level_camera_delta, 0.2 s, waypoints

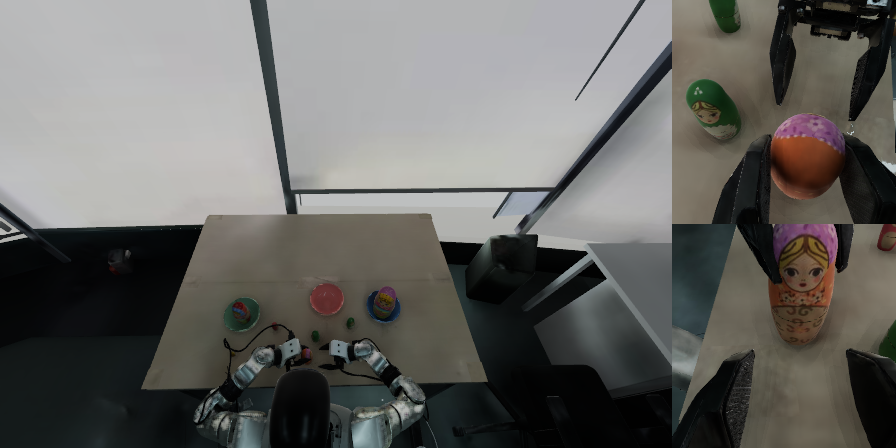R -29 1039 267, -91 42 -2, -1 2 100, 53. L -80 1007 270, 81 53 23, 28 -1 -96, 34. Camera 1077, 1 76 65, 100 -2 0

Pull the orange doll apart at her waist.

R478507502500500500501 L500500500500500500490
